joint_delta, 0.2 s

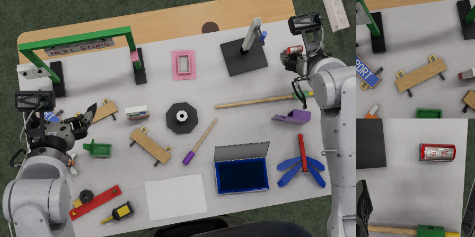R joints -70 -74 93 -91 -74 -4 68, 517 -330 118, 58 3 -82, 3 -100 -1, 77. L joints 90 -85 -93 -128 77 -6 -64, 453 233 259, 80 -14 -58, -15 -99 3, 121. Camera 225 27 1186, 17 -3 -99, -17 -98 0

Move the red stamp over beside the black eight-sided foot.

R528506495545502498503499
